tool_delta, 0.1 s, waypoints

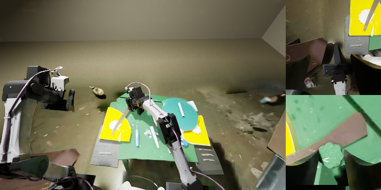R -73 855 584, -50 74 45, 76 13 64, 52. L -382 560 372, 5 88 47, 99 0 -11, 87. Camera 884, 1 77 64, 100 -1 0

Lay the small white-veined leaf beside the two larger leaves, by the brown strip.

R515514502495505499494 L500500500
